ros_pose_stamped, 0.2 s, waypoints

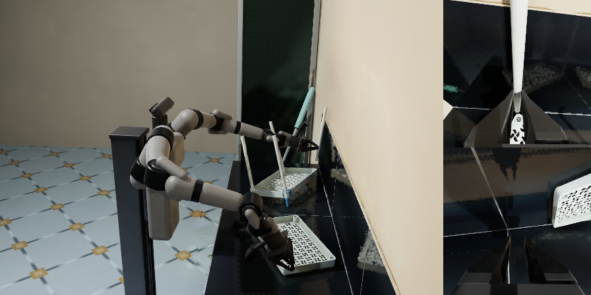R 541 -392 124, 52 8 -85, 1 99 11, 25. L 659 525 186, 98 4 -21, 6 -99 9, 13. Base. Camera 500 -1552 925, -14 93 -34, 99 15 0
right_pose: {position: {x: 0.5413, y: -0.3918, z: 0.1243}, orientation: {x: 0.019, y: 0.962, z: 0.049, w: 0.268}}
right_gripper: {position: 0.0251}
left_pose: {position: {x: 0.6594, y: 0.5247, z: 0.1859}, orientation: {x: 0.777, y: 0.052, z: 0.627, w: 0.016}}
left_gripper: {position: 0.0134}
base: {forward: 0.0000, left: 0.0000, turn_left: 0.000}

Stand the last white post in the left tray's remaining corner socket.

right_pose: {position: {x: 0.5413, y: -0.3919, z: 0.1242}, orientation: {x: 0.019, y: 0.962, z: 0.049, w: 0.268}}
right_gripper: {position: 0.0250}
left_pose: {position: {x: 0.6608, y: 0.5237, z: 0.1727}, orientation: {x: 0.779, y: 0.063, z: 0.623, w: 0.019}}
left_gripper: {position: 0.0000}
